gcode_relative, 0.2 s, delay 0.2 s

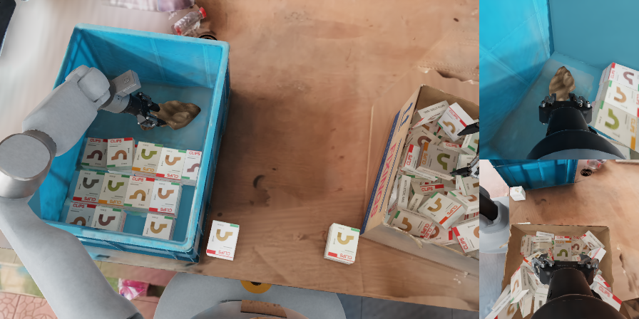R 495 -434 224, 8 33 -94, 97 -23 0, 102. L 609 320 24, 20 -43 -88, -91 -42 0, 42. Camera 82 34 1177, 34 4 -94, 11 -99 0

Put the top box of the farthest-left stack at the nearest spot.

T2 G91 G1 X0.7 Y1.0 Z-0.6 A-0.1 B0.0 C-0.2 S101.8
